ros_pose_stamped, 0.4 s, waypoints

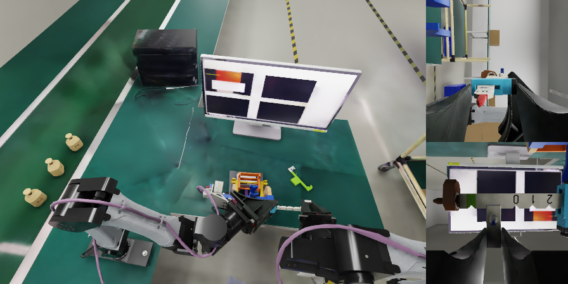R 138 -115 284, 72 7 -69, -10 100 0, 16. L 131 -24 255, 78 -63 -2, 2 0 100, 51. Camera -141 80 869, 60 11 -79, 18 -98 0
right_pose: {position: {x: 0.1377, y: -0.1147, z: 0.2839}, orientation: {x: -0.044, y: 0.919, z: 0.018, w: 0.391}}
right_gripper: {position: 0.0159}
left_pose: {position: {x: 0.1311, y: -0.0245, z: 0.2546}, orientation: {x: 0.641, y: 0.312, z: 0.300, w: 0.634}}
left_gripper: {position: 0.0508}

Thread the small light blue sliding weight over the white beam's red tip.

right_pose: {position: {x: 0.1379, y: -0.1148, z: 0.2842}, orientation: {x: -0.044, y: 0.919, z: 0.018, w: 0.392}}
right_gripper: {position: 0.0000}
left_pose: {position: {x: 0.1311, y: -0.0245, z: 0.2543}, orientation: {x: 0.641, y: 0.312, z: 0.300, w: 0.634}}
left_gripper: {position: 0.0663}
